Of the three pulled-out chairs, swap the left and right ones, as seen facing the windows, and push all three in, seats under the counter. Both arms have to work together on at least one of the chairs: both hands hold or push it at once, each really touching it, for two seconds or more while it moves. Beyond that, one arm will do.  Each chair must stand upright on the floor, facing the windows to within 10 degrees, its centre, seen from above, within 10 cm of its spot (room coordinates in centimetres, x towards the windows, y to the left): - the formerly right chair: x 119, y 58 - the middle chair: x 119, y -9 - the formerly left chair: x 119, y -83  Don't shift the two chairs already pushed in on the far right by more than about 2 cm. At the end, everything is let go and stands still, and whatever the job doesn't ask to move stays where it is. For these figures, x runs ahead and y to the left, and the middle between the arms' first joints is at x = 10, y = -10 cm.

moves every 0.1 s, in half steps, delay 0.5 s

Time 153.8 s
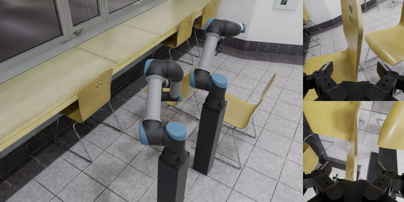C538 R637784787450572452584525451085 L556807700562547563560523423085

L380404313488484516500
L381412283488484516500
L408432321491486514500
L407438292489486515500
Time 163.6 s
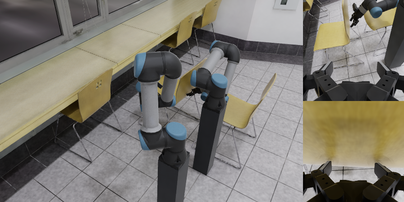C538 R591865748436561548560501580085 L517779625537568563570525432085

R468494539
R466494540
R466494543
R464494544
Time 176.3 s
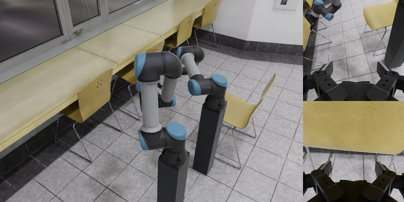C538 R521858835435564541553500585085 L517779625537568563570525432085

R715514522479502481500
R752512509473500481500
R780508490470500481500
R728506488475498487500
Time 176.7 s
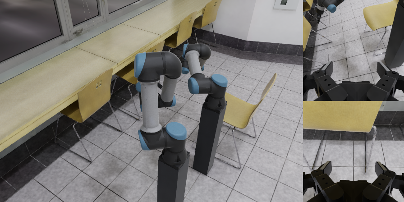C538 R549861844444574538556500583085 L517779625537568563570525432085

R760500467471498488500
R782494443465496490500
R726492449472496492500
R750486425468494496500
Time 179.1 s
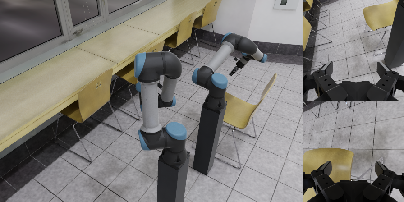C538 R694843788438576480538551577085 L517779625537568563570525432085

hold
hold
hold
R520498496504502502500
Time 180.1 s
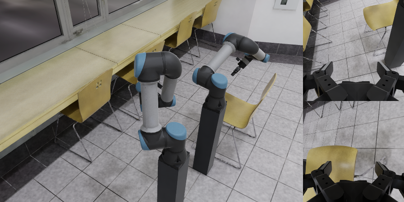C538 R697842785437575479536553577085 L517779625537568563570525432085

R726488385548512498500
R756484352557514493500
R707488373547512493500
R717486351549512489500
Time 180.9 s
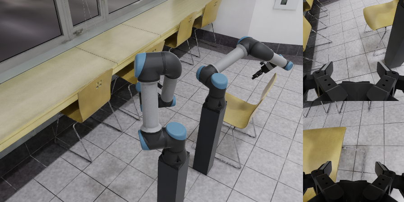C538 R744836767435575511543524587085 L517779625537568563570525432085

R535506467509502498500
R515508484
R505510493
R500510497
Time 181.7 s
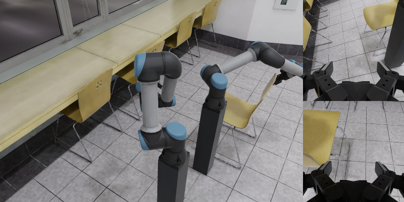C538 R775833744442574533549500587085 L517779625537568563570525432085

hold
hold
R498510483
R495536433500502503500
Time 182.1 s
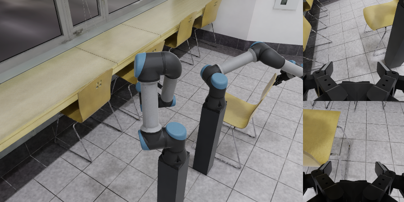C538 R775834744441574533549500587085 L517779625537568563570525432085

R483572361501504507500
R460608283502504511500
R464592306502504509500
R431606266505504512500
R396610243507504515500
R410584292508504512500
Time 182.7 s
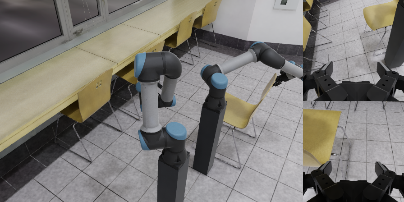C538 R774836741441573533549501587085 L517779625537568563570525432085

R376584282512504514500
R357572296513506515500
R382552343512504511500
R381542360511504509500
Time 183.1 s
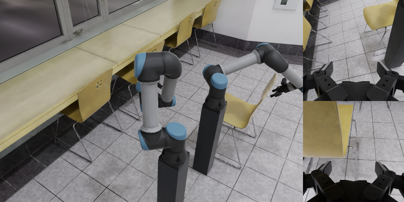C538 R769849717438570535551502586085 L517779625537568563570525432085

R404528395508504506500
R433516429507502505500
R459506456
R481500475
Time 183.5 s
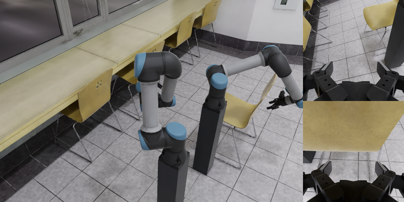C538 R755861691434564539552502585085 L517779625537568563570525432085

R494496487
R501496492
R503496495
R504496499
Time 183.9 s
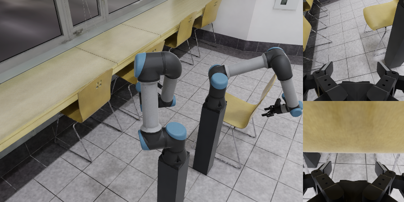C538 R742865677432560542553501585085 L517779625537568563570525432085

R503498500
hold
hold
hold
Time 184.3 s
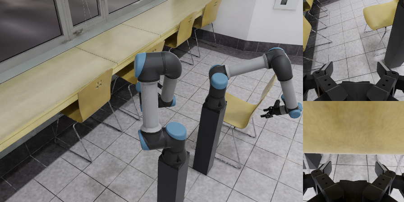C538 R740865675432559543553500584085 L517779625537568563570525432085

hold
R491500508
R479500513
R469500519
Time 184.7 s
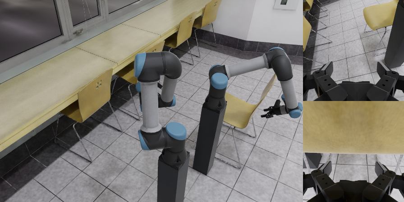C538 R740865675432560543553500585085 L517779625537568563570525432085

R462500523
R459500525
R457500527
R456500525
R463500522
R462500523
R462500523
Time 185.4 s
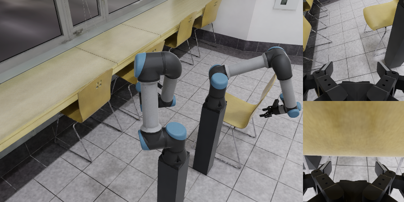C538 R737865676432560543553500585085 L517779625537568563570525432085

R460500524
R457500524
R454500527
R451500526
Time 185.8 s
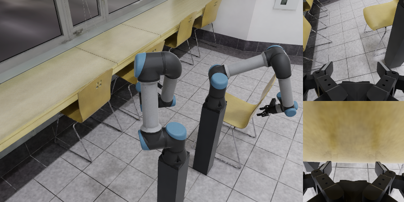C538 R733865679432560543553500585085 L517779625537568563570525432085

R450500528498502501500
R456498525
R456498525
R454498527
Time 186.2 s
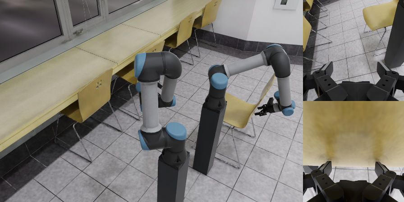C538 R729865682433560543553500584085 L517779625537568563570525432085

R451498526
R450500528
R450500528
R450500528
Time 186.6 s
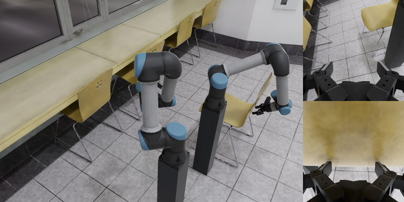C538 R724865684433561543554500584085 L517779625537568563570525432085

R448500529
R454498524
R454498524
R453498525
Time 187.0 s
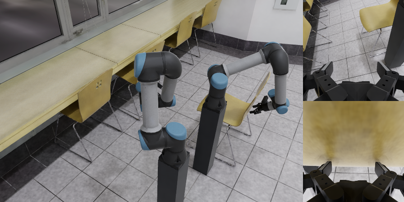C538 R719865687433561543554500584085 L517779625537568563570525432085

R451498526
R450500528
R450500528
R448500529
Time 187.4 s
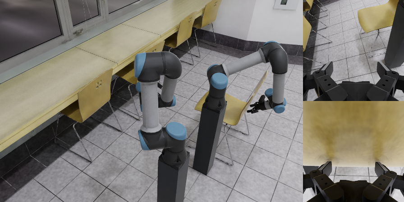C538 R714865690433561543554500584085 L517779625537568563570525432085

R448500529
R454498524
R454498524
R453498525
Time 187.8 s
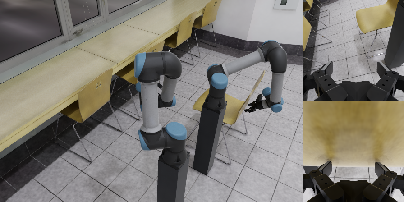C538 R710865693433561543554500584085 L517779625537568563570525432085

R451498526
R450498528
R450500528
R448500529501502502500
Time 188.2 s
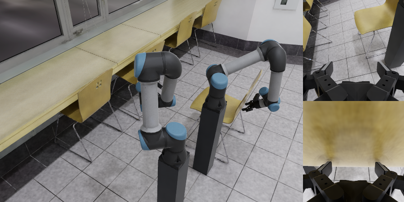C538 R705865695433561543554500584085 L517779625537568563570525432085

R448500529
R454498524
R454498524
R454498524
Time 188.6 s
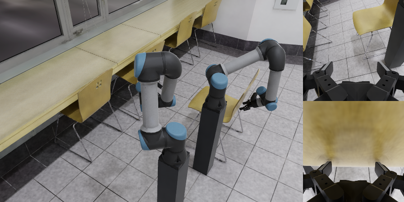C538 R700865698433561543554500584085 L517779625537568563570525432085

R453498525
R449498526
R449498526
R447500527
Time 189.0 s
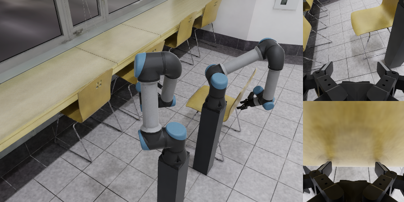C538 R695865701434561544555500584085 L517779625537568563570525432085

R500500500500500500500
R500500500
R505500496
R505500496
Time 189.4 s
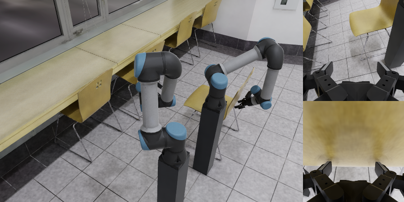C538 R691865704434561544555500584085 L517779625537568563570525432085

hold
hold
hold
hold
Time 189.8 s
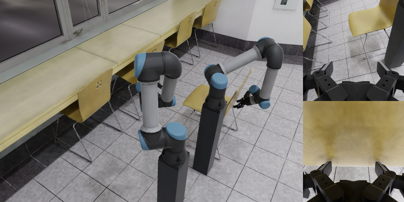C538 R689865705434561544555500584085 L517779625537568563570525432085

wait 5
R490500506
R478500511
R468500518
R460500521500500503500
R454500524
R450500525
R449500526
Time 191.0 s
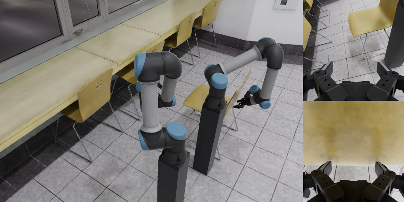C538 R689865705434561544555500583085 L517779625537568563570525432085

R447500527
R446500529
R444500527
R444500527
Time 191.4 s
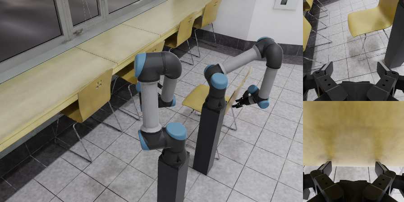C538 R686865706434561544555500583085 L517779625537568563570525432085

R444500527
R449500523
R449500523
R449500523
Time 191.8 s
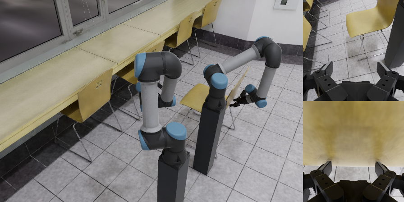C538 R682865709434561544555500583085 L517779625537568563570525432085

R447500525
R446500526
R446500526
R444500527
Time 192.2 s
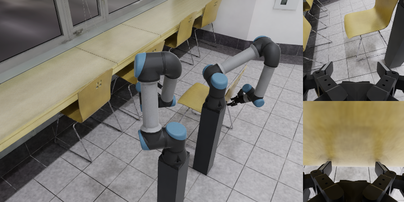C538 R677865712434561544555500583085 L517779625537568563570525432085

R444500527
R452500524
R452500524
R450500522
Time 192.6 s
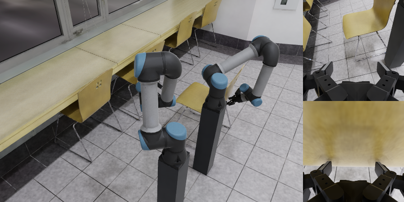C538 R672865715434561544555500583085 L517779625537568563570525432085

R449500523500502503500
R446500526
R446500526
R444500527
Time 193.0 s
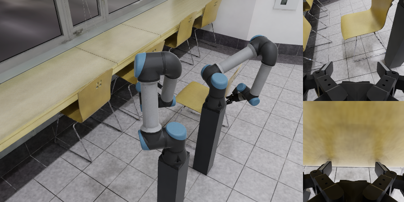C538 R667865718434561544555500583085 L517779625537568563570525432085

R444500527
R450500522
R450500522
R450500522
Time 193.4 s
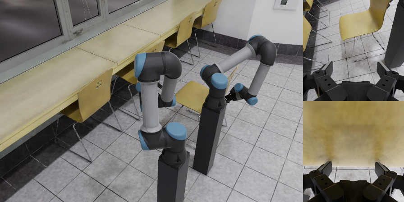C538 R663865721434561544556500583085 L517779625537568563570525432085

R449500523
R447500525
R446500523
R444500524
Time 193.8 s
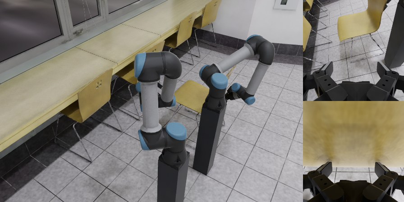C538 R658865724434561544556500583085 L517779625537568563570525432085

R444500524
R452500521
R452500521
R452500521
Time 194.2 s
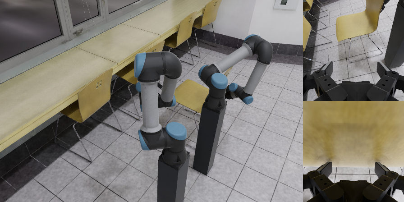C538 R653865727434561544556500583085 L517779625537568563570525432085

R449500523
R447500525
R447500525
R446500526
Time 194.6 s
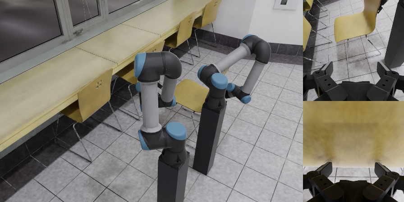C538 R648865730434561544556500583085 L517779625537568563570525432085

R447500525
R452500521
R452500521
R452498521
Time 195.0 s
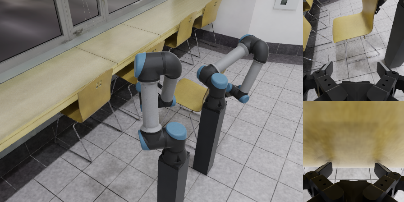C538 R644865733434561544556500583085 L517779625537568563570525432085

R450498522
R449498523500502503500
R447498525
R447500525
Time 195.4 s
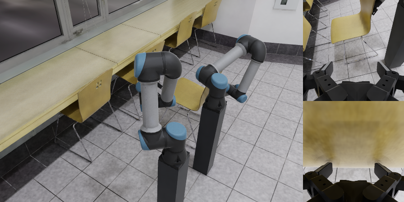C538 R639865736434561544556500583085 L517779625537568563570525432085

R447500525
R453500519
R455500521
R455500521
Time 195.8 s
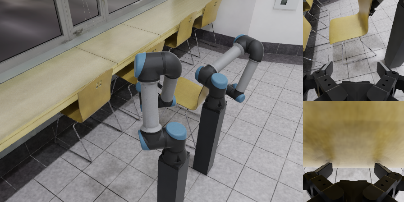C538 R634865738434561545556500583085 L517779625537568563570525432085

R452500524
R450500525
R450498525
R450498525
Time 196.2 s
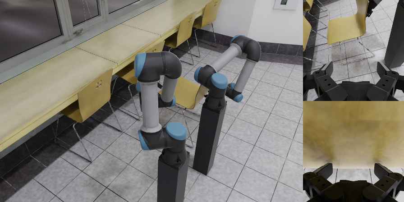C538 R629865741434561545557500582085 L517779625537568563570525432085

R450498525
R456500522
R456500522
R456500522
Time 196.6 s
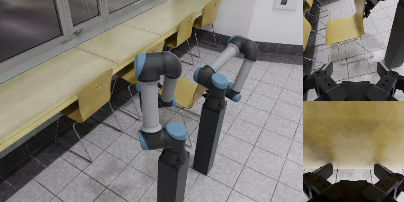C538 R624865744434561545557501582085 L517779625537568563570525432085

R454500524
R452500524
R450500525
R450498525
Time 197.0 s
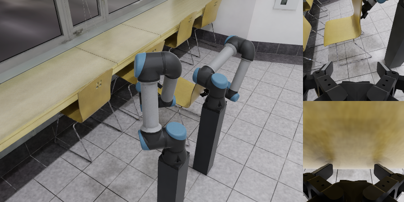C538 R619865747434561545557501582085 L517779625537568563570525432085

R449498526
R456498522
R466498516
R477500510
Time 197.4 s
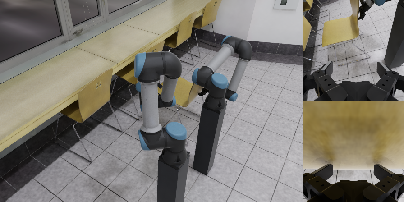C538 R615865750434561545557501582085 L517779625537568563570525432085

R495500497
R508500488
R520500480
R527500474
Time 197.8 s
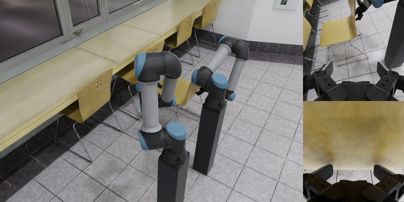C538 R610865753434561545557501582085 L517779625537568563570525432085

R533498471
R536498471
R535498473
R532490475
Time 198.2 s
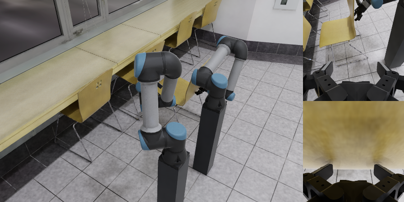C538 R609865753434560545557501582085 L517779625537568563570525432085

R530480477
R527472479
R527466479
R524462479
